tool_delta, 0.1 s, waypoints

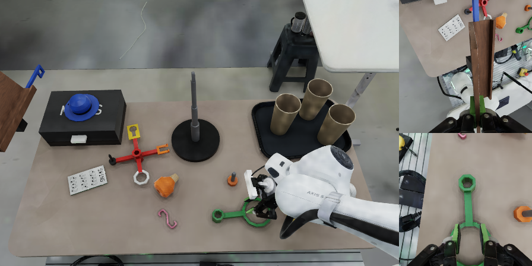R 149 901 309, -51 86 -4, -9 0 100, 33. L -516 511 428, 40 87 -30, 90 -44 -8, 6. Camera 982, -1 84 54, 100 1 0

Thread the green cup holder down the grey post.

R496500514500500500501 L500501499500500500494
